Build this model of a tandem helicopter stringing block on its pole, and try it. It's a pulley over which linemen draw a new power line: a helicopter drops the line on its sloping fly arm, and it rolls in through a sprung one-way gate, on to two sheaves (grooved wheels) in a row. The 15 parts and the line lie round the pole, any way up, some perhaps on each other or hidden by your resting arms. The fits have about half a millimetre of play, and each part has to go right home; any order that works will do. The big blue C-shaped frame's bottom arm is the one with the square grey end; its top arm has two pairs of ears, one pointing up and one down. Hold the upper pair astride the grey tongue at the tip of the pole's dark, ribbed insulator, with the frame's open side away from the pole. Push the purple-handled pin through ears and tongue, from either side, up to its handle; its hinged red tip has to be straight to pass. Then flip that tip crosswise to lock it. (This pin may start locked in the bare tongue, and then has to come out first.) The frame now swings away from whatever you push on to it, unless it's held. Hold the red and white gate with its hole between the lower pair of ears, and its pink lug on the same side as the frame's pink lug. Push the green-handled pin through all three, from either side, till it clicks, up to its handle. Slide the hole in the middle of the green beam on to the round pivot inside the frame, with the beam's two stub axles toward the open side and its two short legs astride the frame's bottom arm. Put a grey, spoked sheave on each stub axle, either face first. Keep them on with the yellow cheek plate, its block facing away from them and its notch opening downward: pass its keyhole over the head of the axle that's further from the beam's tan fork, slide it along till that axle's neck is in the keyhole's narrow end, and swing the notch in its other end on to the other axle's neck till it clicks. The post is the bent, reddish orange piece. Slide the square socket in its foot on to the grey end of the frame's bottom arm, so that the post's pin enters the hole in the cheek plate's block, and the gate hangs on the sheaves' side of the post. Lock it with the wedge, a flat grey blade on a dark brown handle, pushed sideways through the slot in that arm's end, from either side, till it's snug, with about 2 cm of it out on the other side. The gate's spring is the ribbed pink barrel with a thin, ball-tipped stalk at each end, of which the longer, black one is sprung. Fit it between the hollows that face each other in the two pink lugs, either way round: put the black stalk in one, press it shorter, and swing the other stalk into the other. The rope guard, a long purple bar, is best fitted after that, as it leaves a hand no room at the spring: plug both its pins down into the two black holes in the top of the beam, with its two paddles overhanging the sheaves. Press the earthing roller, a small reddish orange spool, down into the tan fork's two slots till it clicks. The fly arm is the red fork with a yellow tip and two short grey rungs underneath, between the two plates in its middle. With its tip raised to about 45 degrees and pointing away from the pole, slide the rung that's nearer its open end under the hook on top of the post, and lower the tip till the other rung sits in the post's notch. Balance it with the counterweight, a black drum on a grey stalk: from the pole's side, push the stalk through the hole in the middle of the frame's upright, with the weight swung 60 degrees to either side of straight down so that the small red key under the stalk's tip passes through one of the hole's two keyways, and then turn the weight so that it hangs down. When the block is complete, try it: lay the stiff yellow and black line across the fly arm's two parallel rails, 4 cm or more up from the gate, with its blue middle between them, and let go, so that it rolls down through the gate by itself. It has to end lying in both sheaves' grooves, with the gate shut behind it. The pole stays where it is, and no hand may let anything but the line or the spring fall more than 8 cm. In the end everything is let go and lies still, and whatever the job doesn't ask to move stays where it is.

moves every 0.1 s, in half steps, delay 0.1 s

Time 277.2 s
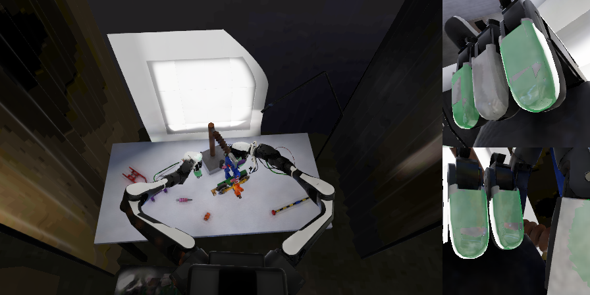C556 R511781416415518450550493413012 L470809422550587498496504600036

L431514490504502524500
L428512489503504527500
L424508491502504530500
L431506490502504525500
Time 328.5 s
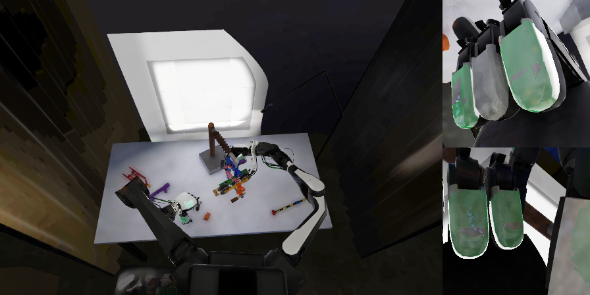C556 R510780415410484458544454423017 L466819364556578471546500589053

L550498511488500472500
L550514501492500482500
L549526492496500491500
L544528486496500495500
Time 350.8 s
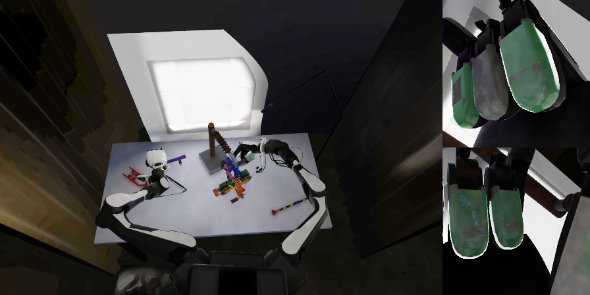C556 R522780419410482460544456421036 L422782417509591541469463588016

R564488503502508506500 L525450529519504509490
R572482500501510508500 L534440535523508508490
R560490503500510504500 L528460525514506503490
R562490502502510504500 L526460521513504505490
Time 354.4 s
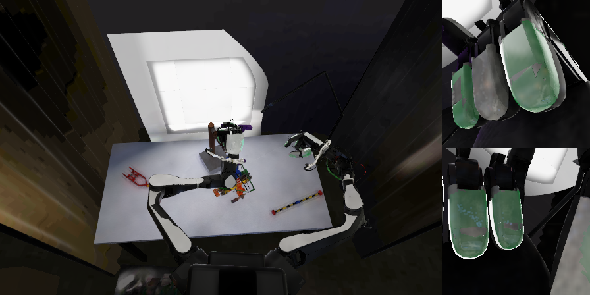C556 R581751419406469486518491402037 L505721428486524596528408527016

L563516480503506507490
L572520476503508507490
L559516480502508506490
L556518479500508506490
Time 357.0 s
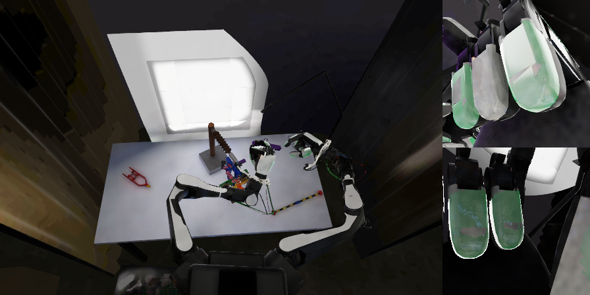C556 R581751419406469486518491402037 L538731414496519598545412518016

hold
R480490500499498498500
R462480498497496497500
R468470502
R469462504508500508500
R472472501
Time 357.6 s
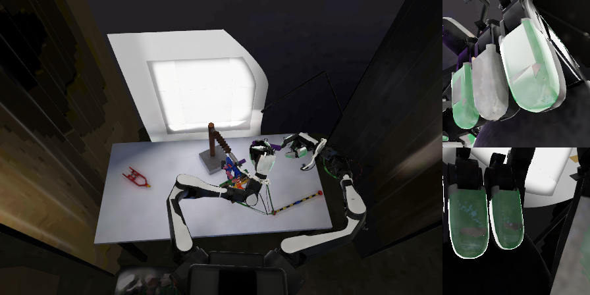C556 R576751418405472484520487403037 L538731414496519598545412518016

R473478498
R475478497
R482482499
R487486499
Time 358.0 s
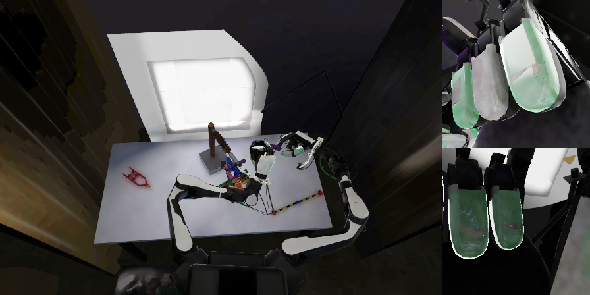C556 R571748418406471484520488403037 L538731414496519598545412518016

R487490499
R486492497
R484492498
R486490497
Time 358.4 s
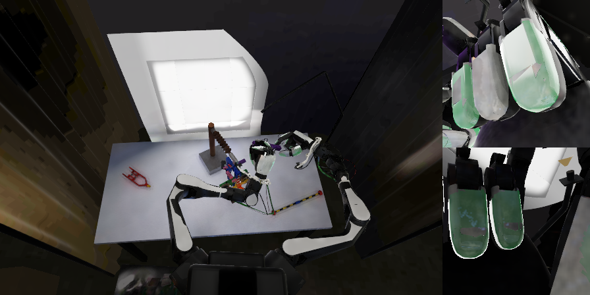C556 R568747418406471484520489403037 L538731414496519598545412518016

R491492499500500500488
R498494501500500500488
R501494502502502499493
R501496502
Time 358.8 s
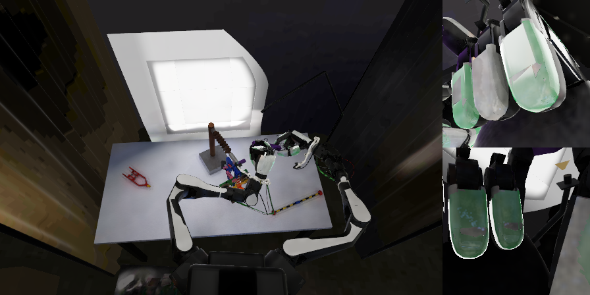C556 R567746417405472484520488403031 L538731414496519598545412518016

R501496502
hold
hold
R500498500501500502492
R500500500500500500492
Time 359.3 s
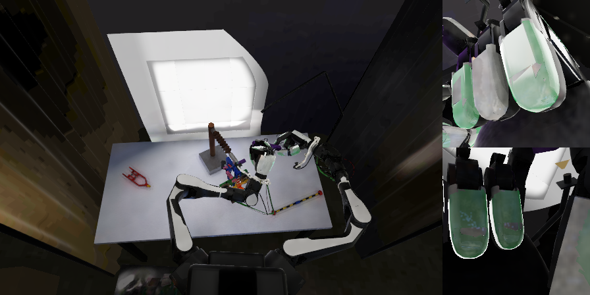C556 R567746418405472484520489403028 L538731414496519598545412518016

R500502500500500500495
hold
hold
hold
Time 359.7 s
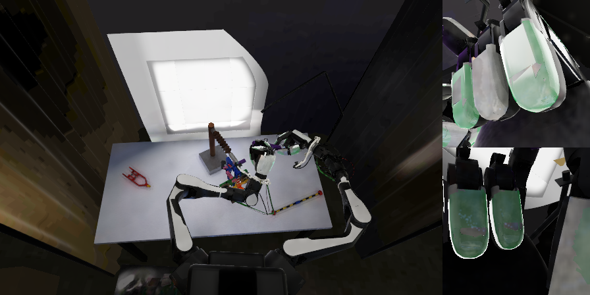C556 R567745418406471484520490402022 L538731414496519598545412518016

hold
R500500500500500500488
R500500500500500500488
R500500500500500500493
R500500500500500500495
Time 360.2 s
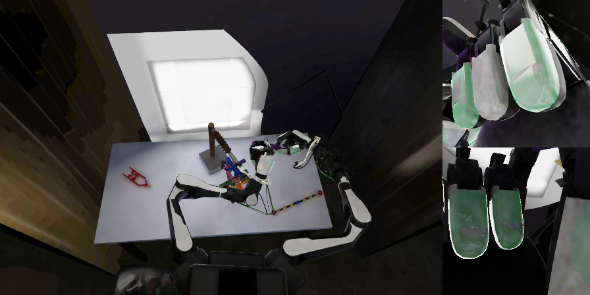C556 R567745418406471484519490402017 L538731414496519598545412518016

R500500500500500500495
R500500500500500500495
R500500500500500500487
hold
hold
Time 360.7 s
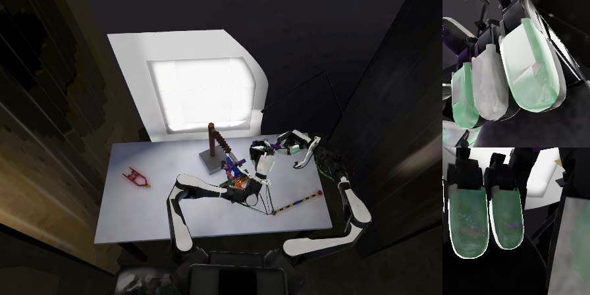C556 R567745418406471484519490402017 L538731414496519598545412518016

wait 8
L502502499501502502529
L504504498503502501529
L504504498501502502521
L503504501498502501514
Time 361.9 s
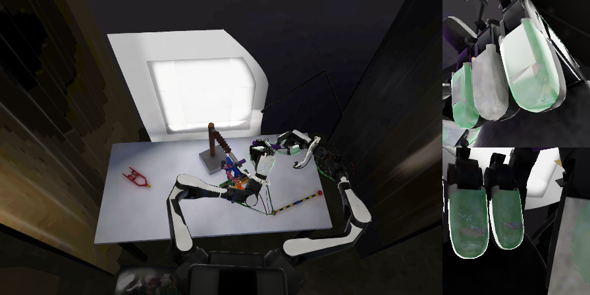C556 R567745418406471484519490402017 L538731413496517598545412517029

L503502501500502500509
L503500501500502500507
L503498481500502500505
L501496467500502500505
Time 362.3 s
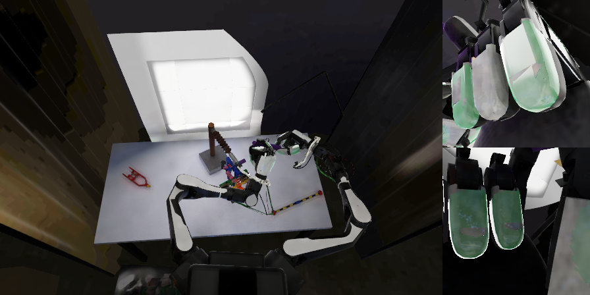C556 R567745418406471484519490402017 L538732413496518598546413517035

L503496462
L504496468
L503498481
L504498483
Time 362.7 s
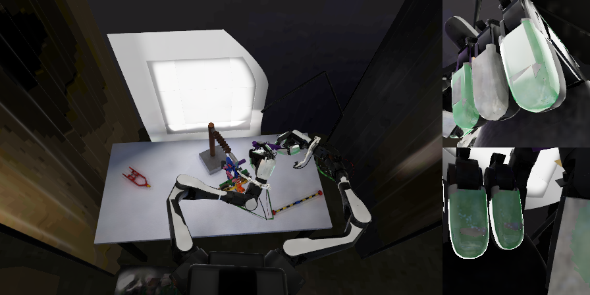C556 R567745418406471484519490402017 L538731408496517598546413517036

L501498482
L503498481
L503498481
L503498481
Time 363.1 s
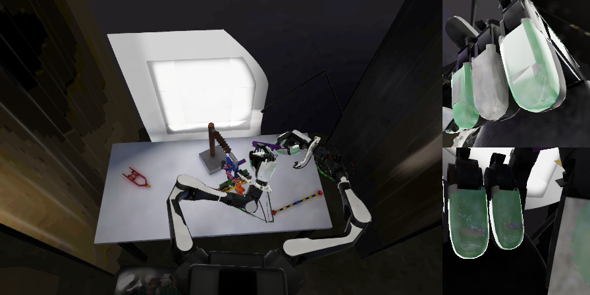C556 R567745418406471484519490402017 L538730405496517598546413517036

L504498483
L504500490
L502500495
hold
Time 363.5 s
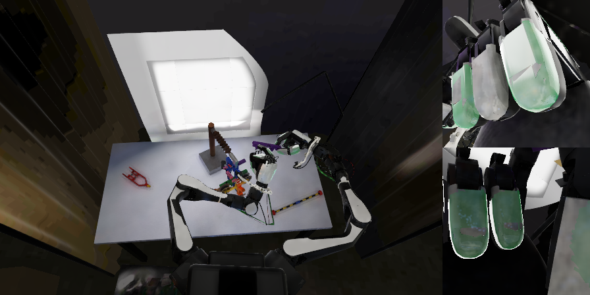C556 R567745418406471484519490402017 L538730403497517598546413517036

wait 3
R490518508502494495490 L475484502500500494505
R480538515505486487490 L452466505499502487505
R470548521506482484490 L435454510500500485505
R471532514503486492490 L452464509502498490505
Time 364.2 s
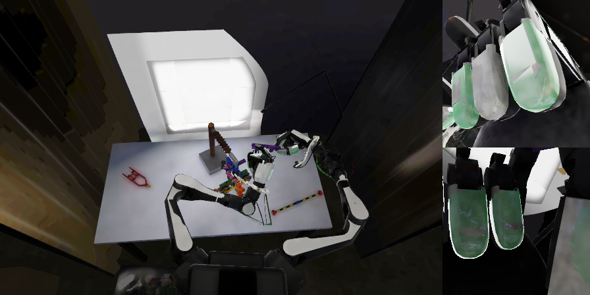C556 R567749419405477480523492403017 L534727403499519598542411517037

R478538520504492490490 L447478509498500490507
R487552531507494482490 L437482509495504487506
R495560539509496479490 L423478508495502487506
R487560531507494480490 L418492511490500487507
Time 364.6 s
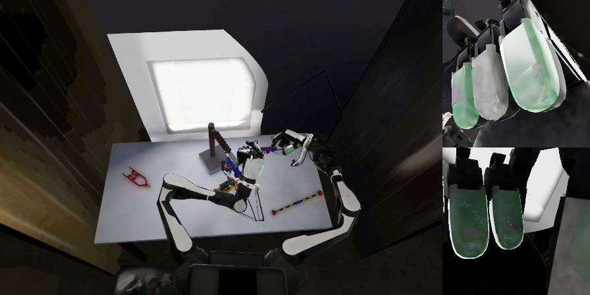C556 R565758424404489474527494404017 L524723404503521598535408519038

R477560523504490479490 L420512512484500487507
R475560517506488478490 L420520512483500490506
R466556508506484482490 L426530510481498491507
R459554496505482485490 L432542509477496492507
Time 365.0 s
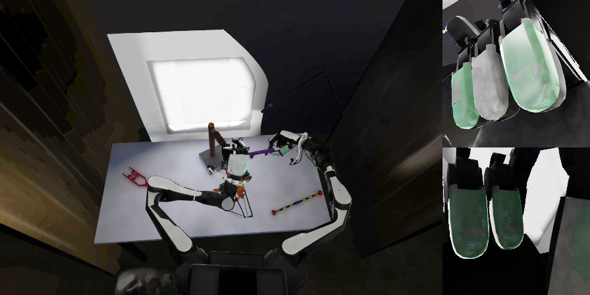C556 R563769429405506469531495405017 L510725406507531595526408529041

R455554491505480485490 L438548509477498492506
R448552481503478486490 L446550505477496492507
R443550474502476488490 L448556505476494495507
R445546471502476490490 L456556503476496495506
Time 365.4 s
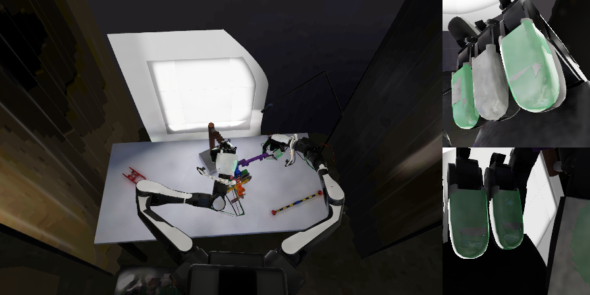C556 R557778427411517458541495409017 L500736408509546588520413544044

R461528480500484496490 L457556501478496494507
R477512488497494499490 L459560500477496492506
R492502497 L462558498476494495506
L465560493476494495507
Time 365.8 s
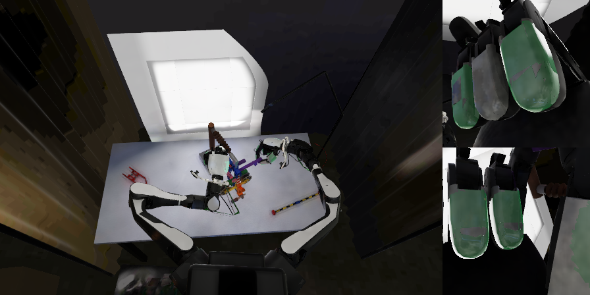C556 R550783424415520451549494413017 L492748408510560579514420559046

L470562491476494490506
L470560491477494492505
L471558488477494492505
L471562484477492492505
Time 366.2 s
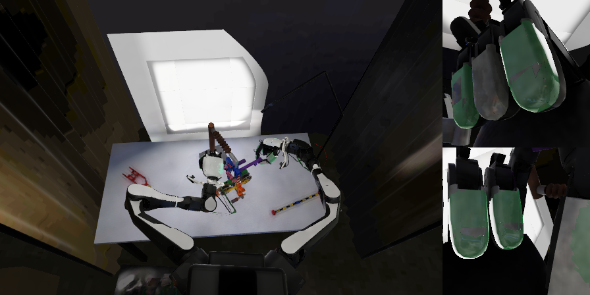C556 R550783424416520451549494413017 L487760406511572568507431572048

L476556484478494494500
L481556480477494492500
L483560475476492489500
L486554478479494491500
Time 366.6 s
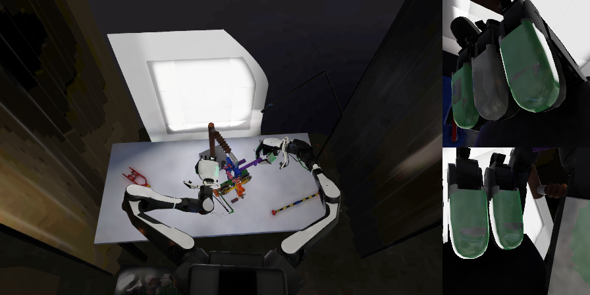C556 R550783424415520451549494413017 L483772403513582556499443582049

L491552473481494491500
L496550471480494489500
L498548470478494490500
L503528481489498494500
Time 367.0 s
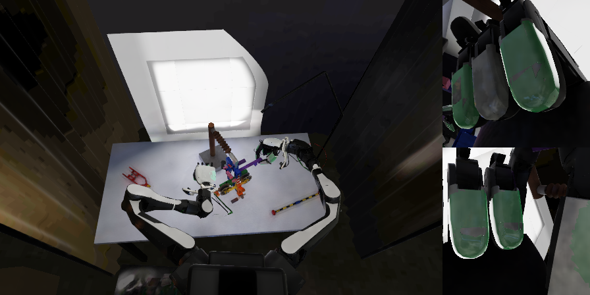C556 R550783424415520451549494413017 L481783397517588544491456590049

L506520484491500495500
L509522481491498493500
L509522481491498493500
L508518484491500495500
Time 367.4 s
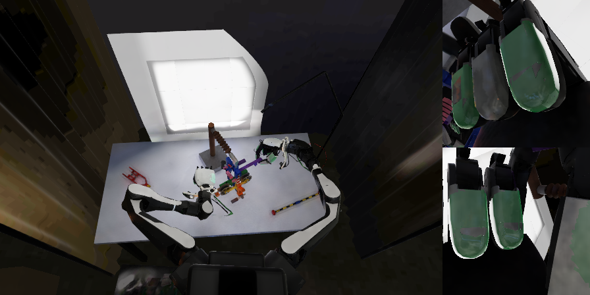C556 R550783424415520451549494413017 L481787394520590539488463592049

L507514486493500494500
L506512489494500496500
L506512489494500496500
L507512491494500496500
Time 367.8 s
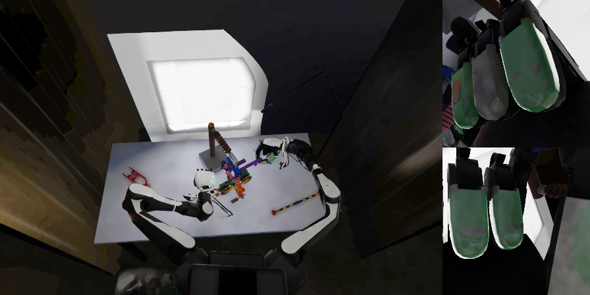C556 R550783424415520451549494413017 L482790392522591535486467593049

L507512491494500496500
L506508493
L503504497
L504502498
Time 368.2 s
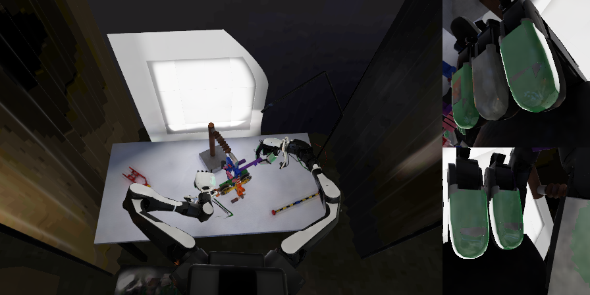C556 R550783424415520451549494413017 L483792390524592532485470594049

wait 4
R493498494503500501490
R487496490504502500490
R480496484
R480496483502500499490
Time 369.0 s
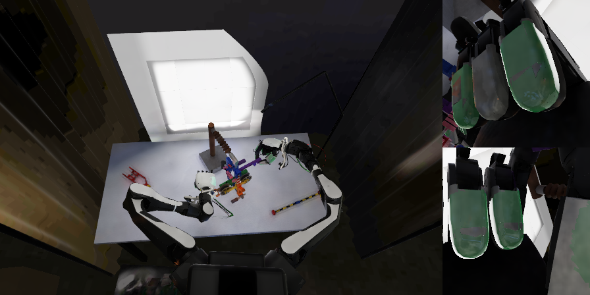C556 R549783423415521452548495413017 L483792390524592532485471594049

R478496483
R475498482
R473500481
R471500482
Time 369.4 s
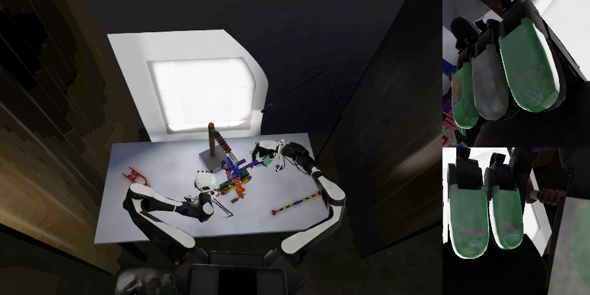C556 R545784420415522452548495413017 L483792390524592532485471594049

R468500481
R468500481
R468500481
R470500480
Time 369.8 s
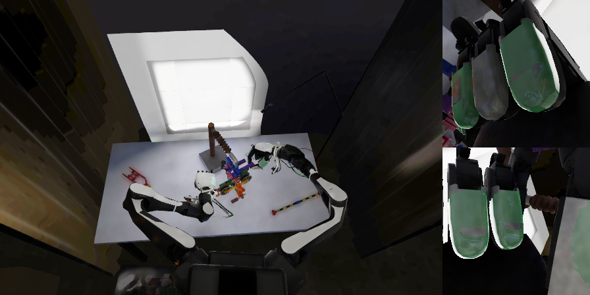C556 R539784416415522452548495413017 L483792390524592532485471594049

R470500480
R473500483
R479498487
R485502489
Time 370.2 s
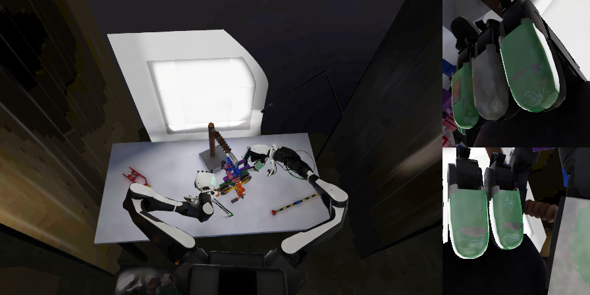C556 R534784413415522452548495413017 L483792390524592532485471594049

R487504490
R487506490
R491506493
R491506493
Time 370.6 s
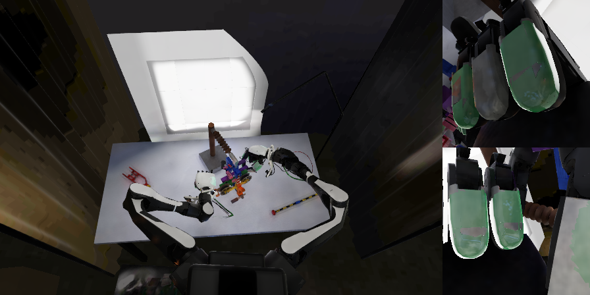C556 R531784412415522452548496413017 L483792390524592532485471594049

R488506492
R485506491
R490504491
R494502496
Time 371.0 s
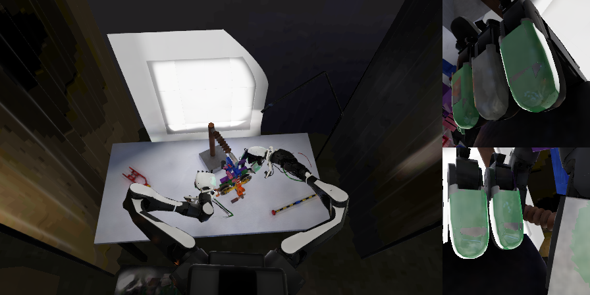C556 R530785411415522452548496412017 L483792390524592532485471594049

R497502497
hold
hold
hold
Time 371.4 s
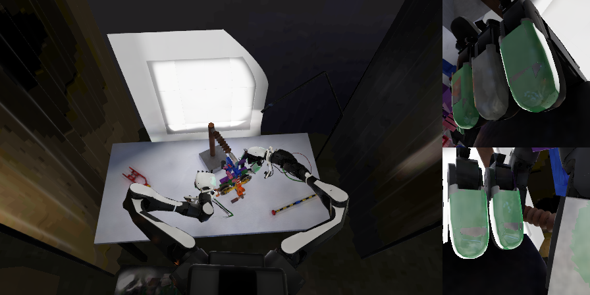C556 R530785411415522452548496412017 L483792390524592532485471594049

hold
R497502497501500502490
R498504496503498503490
R500504496
R501504497
hold
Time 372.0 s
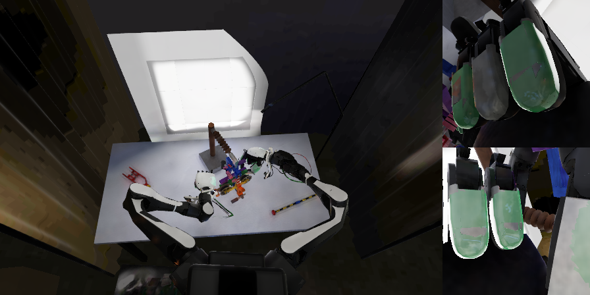C556 R530786411415522452549498413017 L483792390524592532485471594049

hold
hold
hold
R498500501
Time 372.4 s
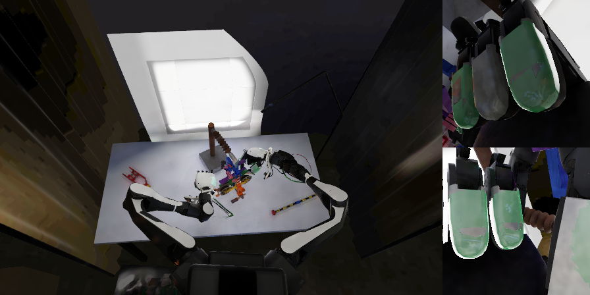C556 R529786411415522452549497413017 L483792390524592532485471594049

R496502500501500502490
R498506501
R502510499
R503514501
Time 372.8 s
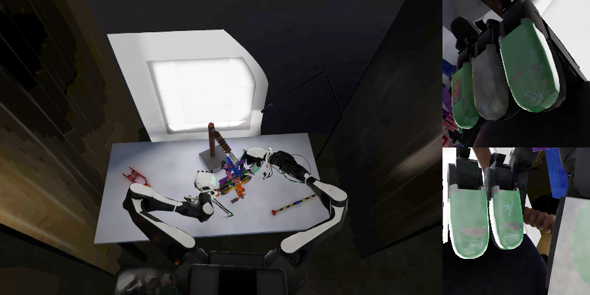C556 R529786411415521452549499413017 L483792390524592532485471594049

R503514501
R502510499
R502506499
hold
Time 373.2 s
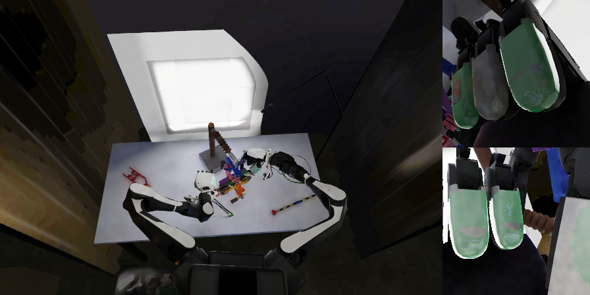C556 R529788411415521452549498413017 L483792390524592532485471594049

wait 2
R500506500498502501490
R500510500497502499490
R502514499495500498490
R500514500
